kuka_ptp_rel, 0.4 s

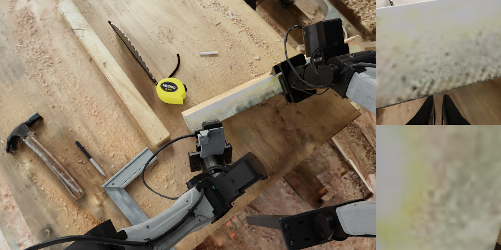R joints 0 91 63 -36 -6 78, 375 -294 107, 44 10 -89, -87 -21 -45, 50. L joints -69 118 70 -6 -57 -48, 290 -63 77, 90 -1 -44, -2 -100 -2, 9. Camera 106 19 701, 33 -8 -94, -24 -97 0

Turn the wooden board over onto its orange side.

R: PTP_REL {A1 -0.12, A2 0.06, A3 0.00, A4 0.03, A5 -0.12, A6 0.02}
R: GRIP(9.3)
L: PTP_REL {A1 0.06, A2 -0.07, A3 -0.07, A4 0.03, A5 0.03, A6 0.06}
L: GRIP(9.3)
